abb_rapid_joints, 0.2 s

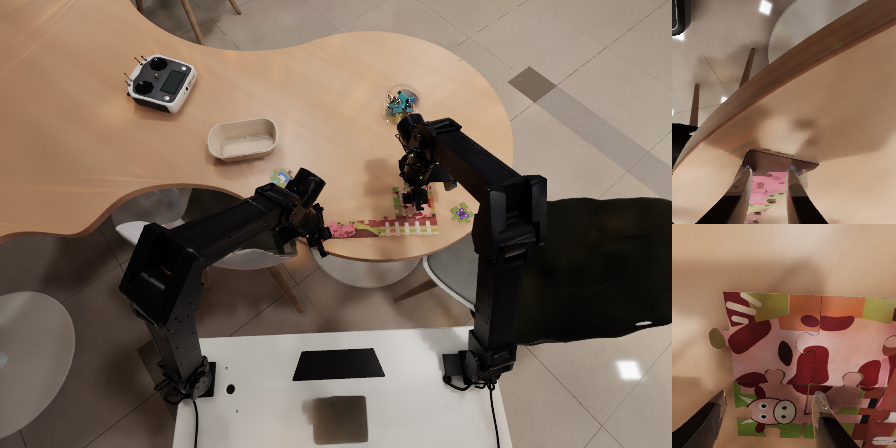R joints 13 126 98 -60 0 105, 424 -202 17, 1 1 -100, -100 2 -1, 55. L joints -38 112 74 -33 11 -146, 327 22 15, 11 -33 -94, 95 32 0, 23. Camera 11 -4 805, 39 -1 -92, -4 -100 -1
T_ROB_R: MoveAbsJ [13.2,125.8,98.4,-59.6,0.4,104.9], vmax, fine, tool0;
T_ROB_R: g_MoveTo 54.8;
T_ROB_L: MoveAbsJ [-37.6,111.8,73.6,-32.6,10.5,-146.3], vmax, fine, tool0;
T_ROB_L: g_MoveTo 22.7;

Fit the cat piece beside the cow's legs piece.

T_ROB_R: g_MoveTo 60.1;
T_ROB_L: g_MoveTo 22.3;
